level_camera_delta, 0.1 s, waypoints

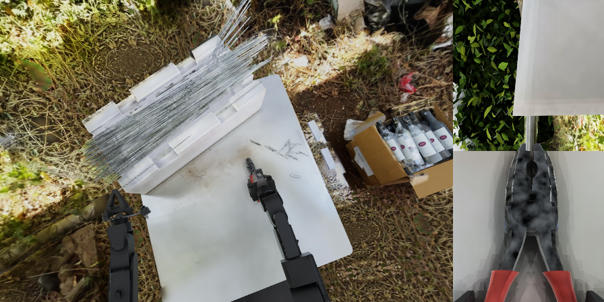R 116 1015 142, -23 75 62, 93 -1 36, 57. L -395 836 71, -25 -4 97, -3 100 3, 3. Camera 1029, -1 97 25, 100 1 0

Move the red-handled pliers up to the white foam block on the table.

R498478504503500501460 L500500500500500499497
